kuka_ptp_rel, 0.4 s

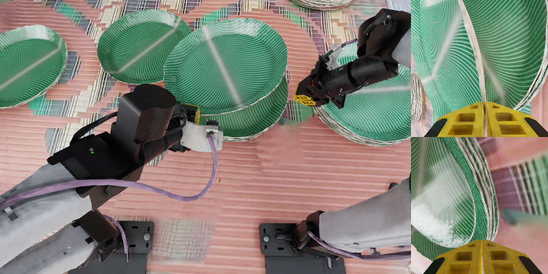R joints -15 103 75 -60 -30 9, 339 -233 97, 15 47 -87, -36 -79 -49, 0. L joints -38 63 34 -9 -2 68, 263 28 141, 64 -46 -61, -67 5 -74, 2. Camera 57 -7 557, 35 2 -94, 1 -100 -2

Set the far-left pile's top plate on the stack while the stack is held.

R: PTP_REL {A1 -11.69, A2 -4.82, A3 0.38, A4 -14.10, A5 0.22, A6 -14.11}
L: PTP_REL {A1 -10.17, A2 7.17, A3 1.03, A4 1.87, A5 -12.59, A6 0.11}
L: GRIP(0.0)
